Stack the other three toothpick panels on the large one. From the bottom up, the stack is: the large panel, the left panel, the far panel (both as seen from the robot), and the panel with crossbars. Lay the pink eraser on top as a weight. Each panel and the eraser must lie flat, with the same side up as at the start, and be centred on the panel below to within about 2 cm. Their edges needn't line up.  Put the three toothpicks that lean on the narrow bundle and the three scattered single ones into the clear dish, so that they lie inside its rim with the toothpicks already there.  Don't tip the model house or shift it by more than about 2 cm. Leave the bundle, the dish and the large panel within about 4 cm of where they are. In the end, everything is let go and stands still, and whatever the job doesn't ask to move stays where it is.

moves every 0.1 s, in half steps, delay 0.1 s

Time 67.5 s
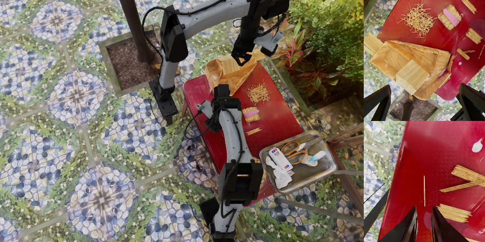C576 R539713302500600500569500572021 L563664359521597487454498411088

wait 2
R500510500
R501522498
R501540496502500501500
R502558494
R501556496
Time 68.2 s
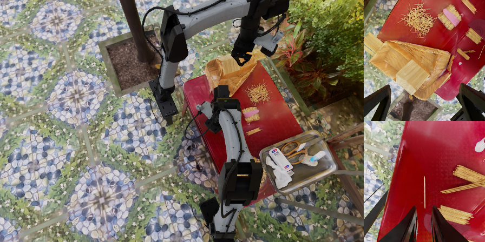C576 R539717301501600499569501573021 L563664359521597487454498411088

R503548503
R502538507
R502532505
R501530503
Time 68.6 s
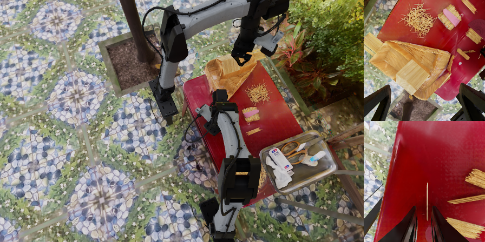C576 R539722301501600500569500573021 L563664359521597487454498411088

R502528501
R501522498500500500495
R501520496500500500495
R501520496499500502494
